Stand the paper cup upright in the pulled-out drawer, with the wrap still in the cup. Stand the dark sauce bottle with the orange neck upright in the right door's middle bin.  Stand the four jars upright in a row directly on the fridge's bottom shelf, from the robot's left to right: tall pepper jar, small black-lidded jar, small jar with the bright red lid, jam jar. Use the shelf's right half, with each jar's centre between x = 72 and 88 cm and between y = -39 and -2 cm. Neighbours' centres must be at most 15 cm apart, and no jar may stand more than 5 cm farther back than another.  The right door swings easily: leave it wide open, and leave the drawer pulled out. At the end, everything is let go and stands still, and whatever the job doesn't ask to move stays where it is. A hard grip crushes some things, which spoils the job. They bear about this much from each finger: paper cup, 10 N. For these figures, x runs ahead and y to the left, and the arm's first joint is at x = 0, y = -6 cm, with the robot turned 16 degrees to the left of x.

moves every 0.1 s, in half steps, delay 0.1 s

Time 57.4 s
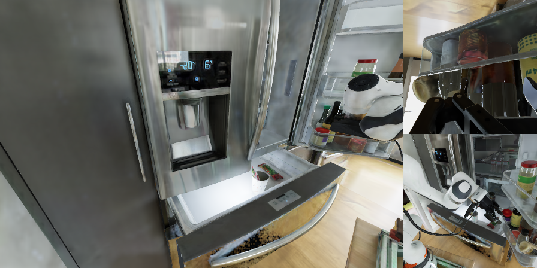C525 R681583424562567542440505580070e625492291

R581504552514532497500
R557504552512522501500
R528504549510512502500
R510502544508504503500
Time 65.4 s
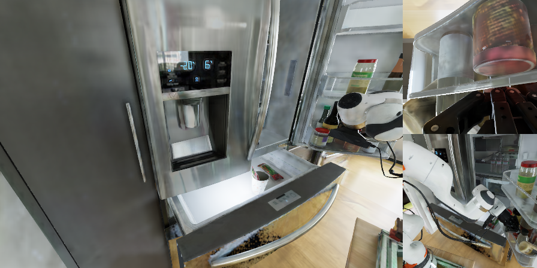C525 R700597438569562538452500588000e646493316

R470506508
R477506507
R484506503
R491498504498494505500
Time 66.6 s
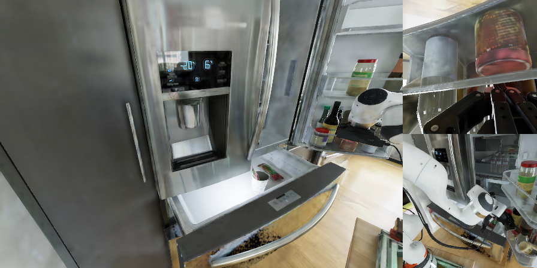C525 R692597437546570554423501564000e645492312

R496478493494444505500
R499478498496456502500
R500476500497464499500
R501476502499472498500
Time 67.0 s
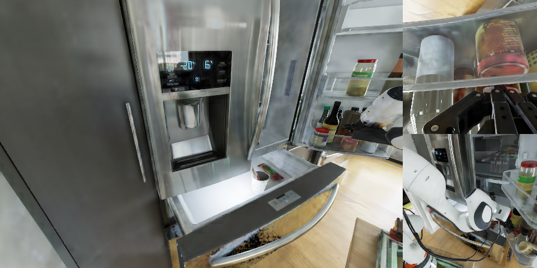C525 R691597436529575560411499545000e646491310

R501476502500478496500
R501476502502484495500
R505476502503488496500
R512476503505492496500
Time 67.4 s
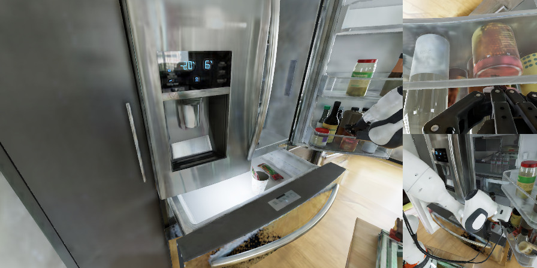C525 R688597435524576560408499539000e646491308

R516476506505494496500
R517476507504496494500
R515480508505498496500
R512486507
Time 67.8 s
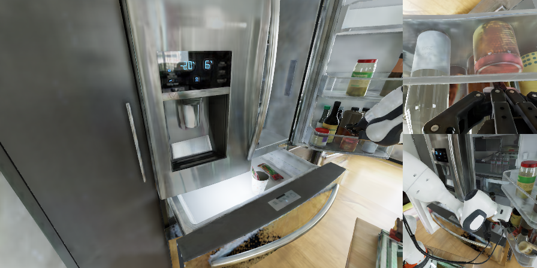C525 R689595435524575562407499537000e647491307

R510492506
R507496505
R504498505
R503500505
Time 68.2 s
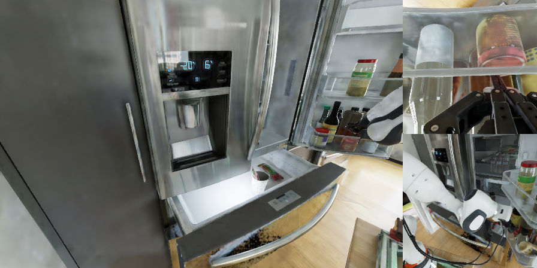C525 R690594436524574563407500536000e647491307

R500500504
R500502504
hold
hold
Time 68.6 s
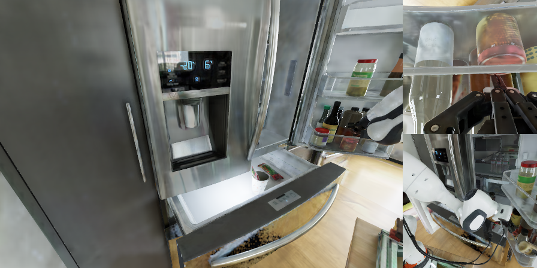C525 R690594436524574563407500536000e647491307

R501504502
R501504502
R501504502
hold
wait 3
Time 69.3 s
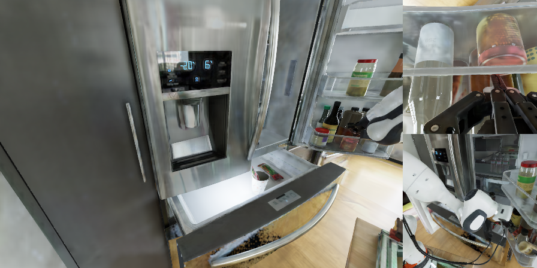C525 R691594436524574562407500536000e647491307

hold
hold
R500498500500500500540
R500500500500500500540
R495502503498502501540
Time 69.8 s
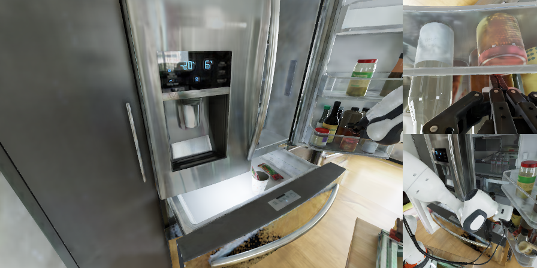C525 R691594436524574563407500536012e647491308

R490506503497504499540
R487510504496504500540
R490514503495506498539
R498512501495506498530
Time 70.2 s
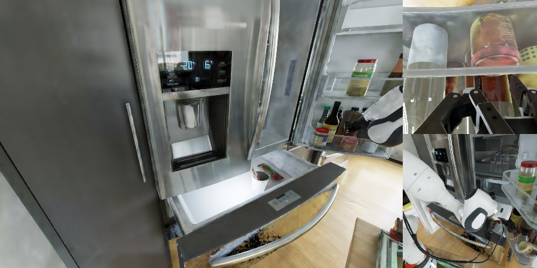C525 R688595437525574562407499538050e646491308

R503508501495504498520
R506504499496502497511
R504502498
R503506496495502498500
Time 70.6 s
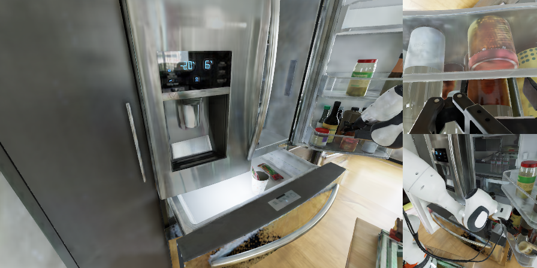C525 R688596438525575561408499539070e646491309

R505512496493502499500
R503514496494500501500
R500518500494500501500
R497520499494498501500
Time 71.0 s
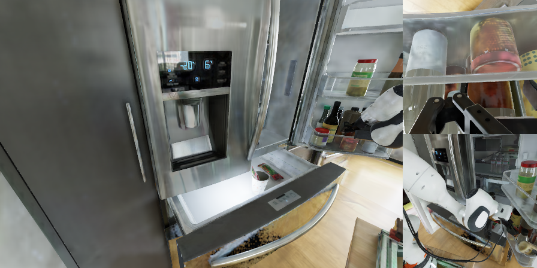C525 R689597437526576560408499540070e646491310

R499522498491498500500
R500514500493498499500
R500508500495498498500
hold
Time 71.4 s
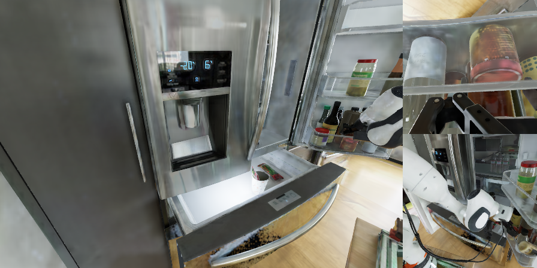C525 R688599437525577558408499540070e647492311

hold
hold
hold
hold
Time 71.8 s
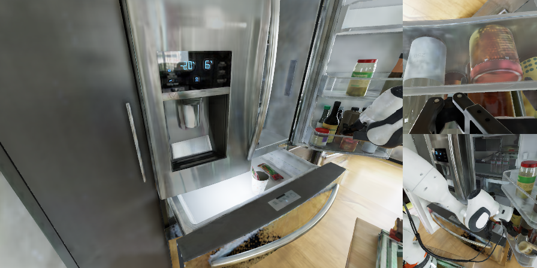C525 R689600437525578558408500540070e647492312

hold
hold
hold
hold
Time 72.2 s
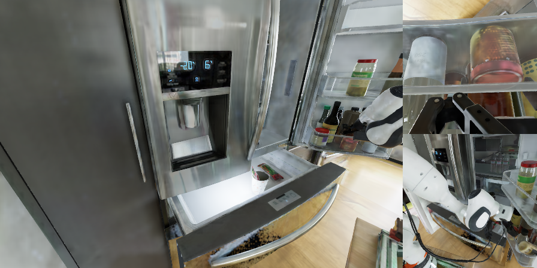C525 R689600437525578557408501539070e647492312

hold
R499500498500500500460
R499498498500500500460
R499500498500500500460
